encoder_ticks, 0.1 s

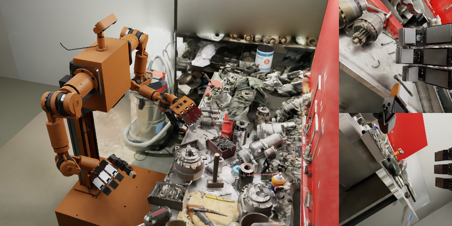R joints 99 -82 -141 -56 -115 130 150, 320 -428 89, 93 -1 -36, 0 100 -2, 114, tips -129 -30 147, -226 -162 111, -204 -195 107, -177 -221 95. L joints -78 -86 -73 99 -120 -34 -36, 466 93 53, 32 13 -94, 95 2 32, 8, tips -134 68 120, -116 88 113, -80 101 110, -58 126 100. Camera 915 -1471 1281, -28 78 -56, 94 34 0
3175,1118,448,1416,740,3524,3757,114,-129,-30,147,-226,-162,111,-204,-195,107,-177,-221,95,1158,1070,1219,3180,682,1666,1638,8,-134,68,120,-116,88,113,-80,101,110,-58,126,100

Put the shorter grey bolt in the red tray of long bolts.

3175,1119,448,1420,743,3526,3762,114,-129,-30,147,-226,-162,111,-204,-195,108,-176,-221,95,1000,1155,1281,3145,752,1684,1479,7,-134,68,120,-116,88,113,-81,101,111,-58,125,99
